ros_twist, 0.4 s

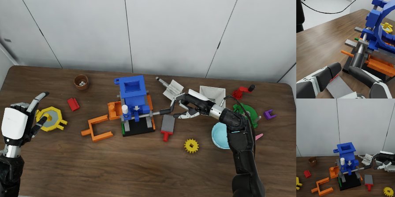R 468 -122 143, -47 74 -47, 78 60 17, 11, tips 0 139 178, -5 167 174, -16 123 108, -30 128 112, -51 130 118. L 405 319 247, 66 -47 -59, 54 -26 80, 92, tips 55 103 169, 52 218 160, 39 129 100, 54 131 101, 76 130 103. Camera 102 -56 1005, 44 4 -90, 8 -100 0

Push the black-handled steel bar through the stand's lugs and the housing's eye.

right_twist: {linear: {x: -0.009, y: 0.032, z: 0.001}, angular: {x: 0.00, y: 0.00, z: 0.00}}
right_gripper: {position: 0.009}
right_thumb: {thumb_x: 0.000, thumb_y: 0.000, thumb_z: 0.000}
right_index: {index_x: 0.000, index_y: 0.000, index_z: 0.000}
right_middle: {middle_x: 0.000, middle_y: 0.000, middle_z: 0.000}
right_ring: {ring_x: 0.000, ring_y: 0.000, ring_z: 0.000}
right_little: {little_x: 0.000, little_y: 0.000, little_z: 0.000}
left_twist: {linear: {x: 0.000, y: 0.000, z: 0.000}, angular: {x: 0.00, y: 0.00, z: 0.00}}
left_gripper: {position: 0.096}
left_thumb: {thumb_x: 0.000, thumb_y: 0.000, thumb_z: 0.000}
left_index: {index_x: 0.000, index_y: 0.000, index_z: 0.000}
left_middle: {middle_x: 0.000, middle_y: 0.000, middle_z: 0.000}
left_ring: {ring_x: 0.000, ring_y: 0.000, ring_z: 0.000}
left_little: {little_x: 0.000, little_y: 0.000, little_z: 0.000}
